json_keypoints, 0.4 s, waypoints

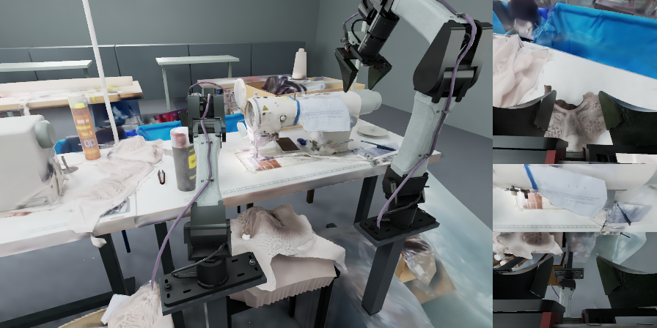R 278 -289 313, 48 0 -88, 0 -100 0, 87. L 692 149 79, 88 27 -39, 30 -95 2, 85. Camera -394 322 480, 83 -31 -46, -35 -94 0
{"right": {"points": [220.4, -289.8, 418.1, 278.3, -235.9, 313.1, 278.5, -342.9, 312.8]}, "left": {"points": [586.5, 115.9, 125.5, 708.2, 98.7, 79.8, 676.0, 199.1, 78.0]}}

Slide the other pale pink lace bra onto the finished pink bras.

{"right": {"points": [220.3, -289.7, 418.2, 278.1, -235.7, 313.3, 278.4, -342.7, 312.9]}, "left": {"points": [599.6, 129.3, 120.3, 723.4, 118.7, 77.9, 686.2, 218.7, 78.5]}}
